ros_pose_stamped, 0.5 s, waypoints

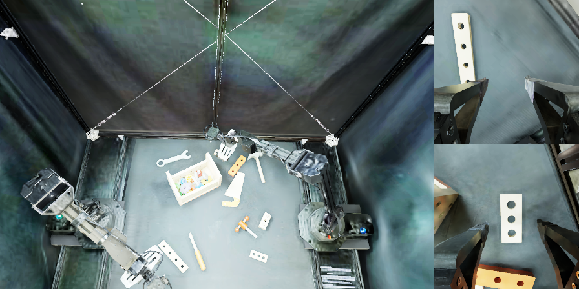R 338 -43 32, 13 28 -95, 91 -42 0, 58. L -173 229 107, -7 -11 -99, -72 70 -3, 42. Camera -225 26 1227, 45 -3 -89, 1 -100 4
right_pose: {position: {x: 0.3377, y: -0.0429, z: 0.0319}, orientation: {x: -0.831, y: -0.533, z: -0.134, w: 0.085}}
right_gripper: {position: 0.0576}
left_pose: {position: {x: -0.1730, y: 0.2286, z: 0.1068}, orientation: {x: 0.387, y: -0.919, z: 0.038, w: 0.056}}
left_gripper: {position: 0.0417}

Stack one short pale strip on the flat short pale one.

right_pose: {position: {x: 0.3382, y: -0.0412, z: 0.0182}, orientation: {x: -0.832, y: -0.532, z: -0.135, w: 0.085}}
right_gripper: {position: 0.0588}
left_pose: {position: {x: -0.1730, y: 0.2287, z: 0.1067}, orientation: {x: 0.387, y: -0.920, z: 0.038, w: 0.056}}
left_gripper: {position: 0.0419}
